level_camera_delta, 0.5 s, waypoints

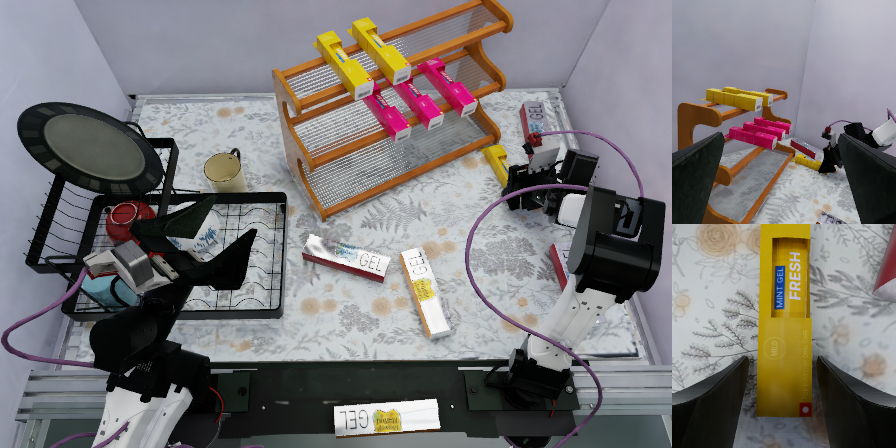R 395 921 626, -25 56 79, 96 2 29, 56. L -166 579 351, 50 -58 64, 72 -13 -68, 91. Camera 941, -2 86 50, 100 2 0

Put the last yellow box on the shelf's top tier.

R502499502501501499501 L500500500
